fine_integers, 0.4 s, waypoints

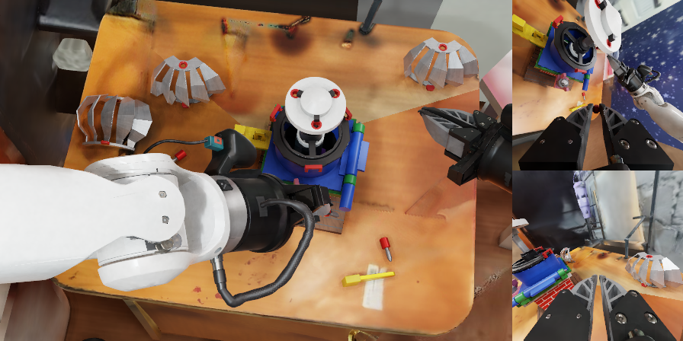R 506 -213 102, 67 68 -30, 62 -73 -29, 6. L 355 -56 188, 27 -69 -67, -4 -70 71, 10. Camera 95 19 924, 39 -1 -92, -2 -100 0
50648,-21303,10220,-20671,-5194,-13286,632,35537,-5621,18823,23284,886,3464,1043

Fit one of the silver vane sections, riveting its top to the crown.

56794,-24655,6995,-23602,-1619,-12974,576,35538,-5610,18822,23284,906,3458,0
